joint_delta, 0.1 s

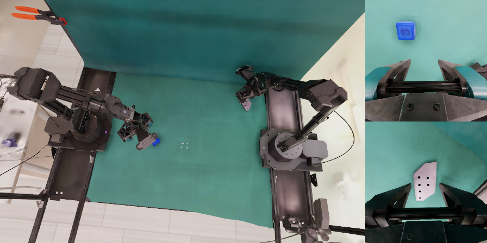R joints -60 8 39 0 43 1, 263 -307 28, 1 0 -100, 49 -87 0, 61. L joints -2 -12 43 -1 59 45, -7 214 100, 0 1 -100, -70 72 1, 60. Camera -301 -4 1026, 37 2 -93, 10 -99 2

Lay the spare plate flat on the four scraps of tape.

R500514509502486499500 L500500500500500500501
